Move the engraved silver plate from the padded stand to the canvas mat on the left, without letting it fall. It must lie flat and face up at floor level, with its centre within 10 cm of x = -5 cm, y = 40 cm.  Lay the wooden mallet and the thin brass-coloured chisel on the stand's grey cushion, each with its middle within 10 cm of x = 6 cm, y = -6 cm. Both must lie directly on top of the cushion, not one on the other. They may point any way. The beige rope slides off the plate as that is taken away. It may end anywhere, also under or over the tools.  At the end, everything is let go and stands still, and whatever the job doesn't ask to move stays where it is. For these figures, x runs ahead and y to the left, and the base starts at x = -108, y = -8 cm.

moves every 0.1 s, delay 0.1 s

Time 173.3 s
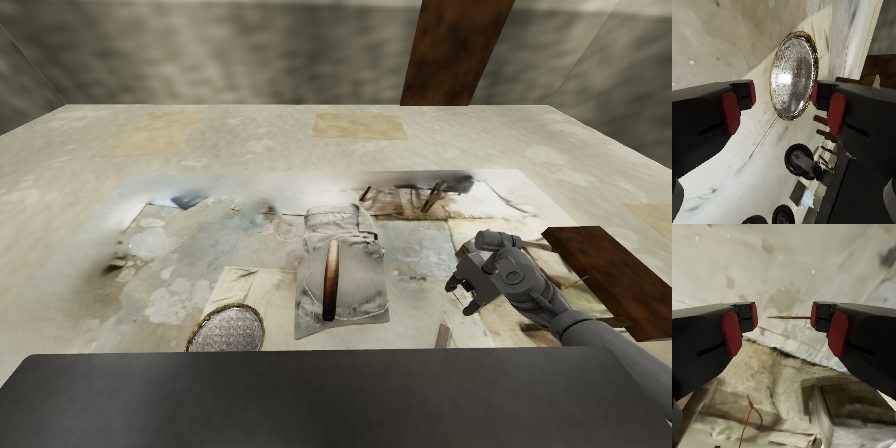C548 R650745355507600503465499594106e615612293 L363723266541565564536424554106e347613242 E500548

hold
hold
hold
hold
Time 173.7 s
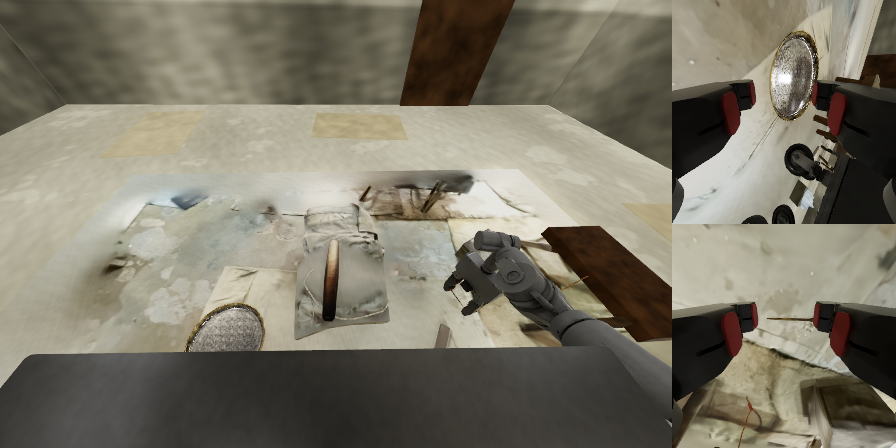C548 R649746355506600503464499593106e615612293 L363723266541565564536424554106e347613242 E500548

hold
R500495500501500501500
R500491499
R498494502501499501500
R498497506502499501500
R497498507
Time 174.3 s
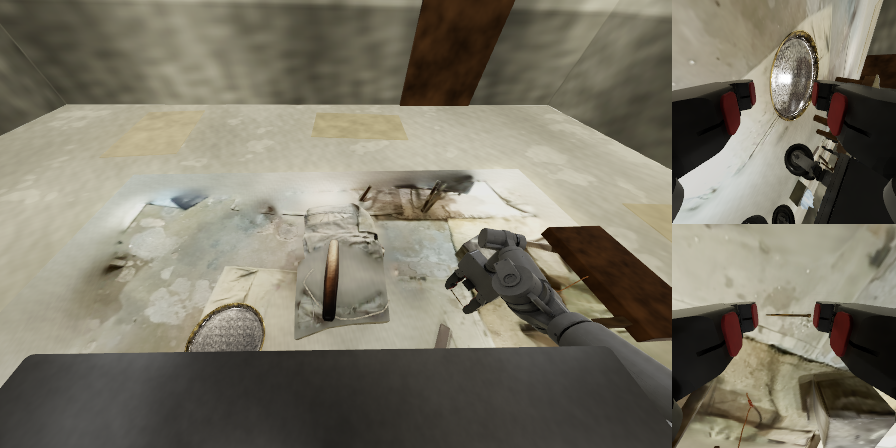C548 R650743356505600506465497594106e613613292 L363723266541565564536424554106e347613242 E500548

R498498506502500500500
R499499504e498504496
R498501503
R499500505501500501500
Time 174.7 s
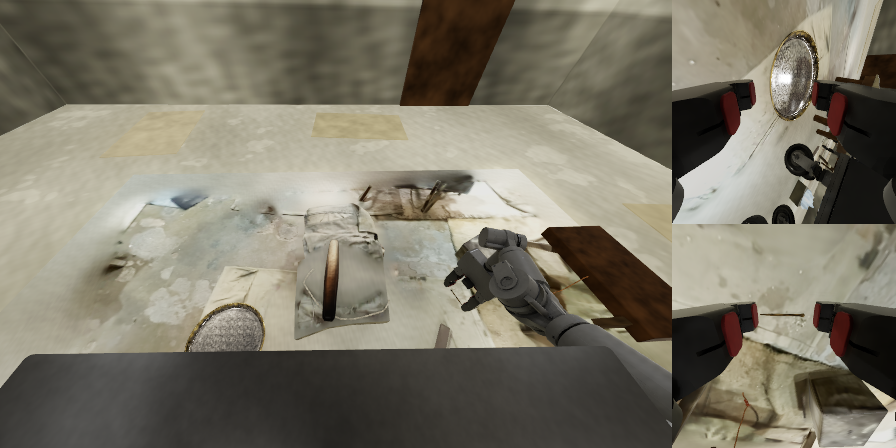C548 R648742358505600507464495593106e613614292 L363723266541565564536424554106e347613242 E500548

R499499505
R499499504
R500499505501500500500
R499500504
